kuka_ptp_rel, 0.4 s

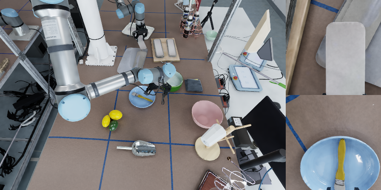R joints 60 -81 99 -100 148 49, 427 -479 119, -38 18 -91, -43 -90 0, 40. L joints -25 -120 -106 -88 -106 -2, 343 144 75, 0 0 -100, -94 -33 0, 57. Camera 431 -1119 1007, -3 56 -83, 100 5 0

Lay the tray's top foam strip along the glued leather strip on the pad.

R: PTP_REL {A1 0.11, A2 -0.11, A3 0.16, A4 -0.13, A5 -0.02, A6 -0.13}
R: GRIP(40.1)
L: PTP_REL {A1 1.56, A2 -12.39, A3 14.17, A4 -2.11, A5 1.11, A6 13.59}
L: GRIP(53.9)
